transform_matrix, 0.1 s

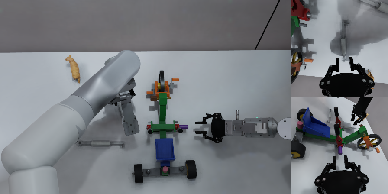R 487 -87 70, 16 89 -42, 92 3 40, 21. L 584 165 60, 17 6 -98, -33 94 0, 27. Camera 110 81 1052, 44 0 -90, 1 -100 0
right matrix: -0.366 0.917 0.156 0.487 0.446 0.026 0.895 -0.087 0.817 0.397 -0.418 0.070; gripper: 0.021
left matrix: -0.928 -0.332 0.169 0.584 -0.326 0.943 0.060 0.165 -0.180 0.000 -0.984 0.060; gripper: 0.027

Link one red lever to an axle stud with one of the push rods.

right matrix: -0.367 0.917 0.157 0.487 0.446 0.025 0.895 -0.087 0.816 0.398 -0.419 0.070
left matrix: -0.928 -0.332 0.169 0.585 -0.326 0.943 0.059 0.167 -0.179 0.000 -0.984 0.052
